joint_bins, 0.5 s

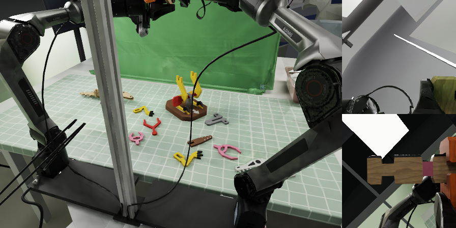R joints 40 67 -82 73 38 -24, 178 17 523, 24 97 7, 73 -13 -67, 8. L joints -17 83 -83 -92 61 -49, 301 6 458, 24 -97 4, 68 20 71, 24. Camera -390 -207 531, 81 25 -54, 29 -96 0

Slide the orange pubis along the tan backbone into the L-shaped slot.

119 130 133 142 135 114 0 128 128 128 128 128 128 0
